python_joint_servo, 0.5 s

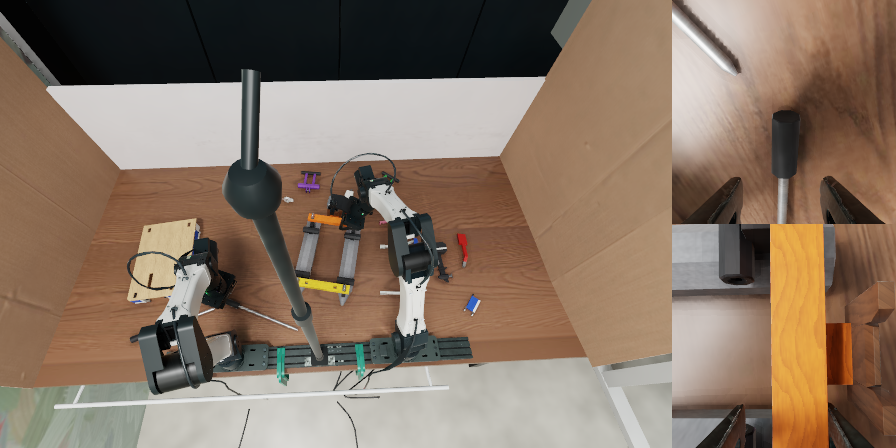R joints 11 116 89 -51 -27 -63, 404 -91 95, 8 48 -87, 98 -22 -3, 39. L joints 10 70 39 -58 -1 -58, 170 284 67, 1 2 -100, 93 -38 0, 40. Camera -149 -35 1010, 51 -3 -86, -5 -100 0
right.servo_j([0.201, 2.032, 1.554, -0.891, -0.474, -1.097])
right.gripper.move(0.039)
left.servo_j([0.183, 1.223, 0.681, -1.017, -0.011, -1.004])
left.gripper.move(0.040)

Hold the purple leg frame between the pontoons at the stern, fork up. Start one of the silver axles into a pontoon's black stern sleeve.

right.servo_j([0.193, 1.930, 1.624, -0.883, -0.433, -0.880])
